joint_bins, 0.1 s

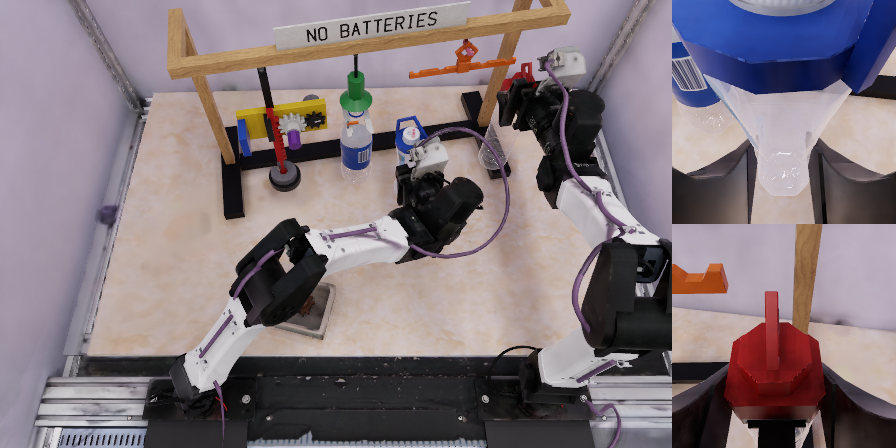R joints -3 90 62 25 -12 -1, 505 -295 268, 98 16 -7, 16 -99 -1, 56. L joints -60 131 101 5 -73 -27, 410 -93 158, 96 25 -13, 26 -97 5, 33. Camera -157 16 960, 49 4 -87, 1 -100 -4

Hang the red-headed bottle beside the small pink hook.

129 130 131 127 129 128 42 128 128 128 128 128 128 0
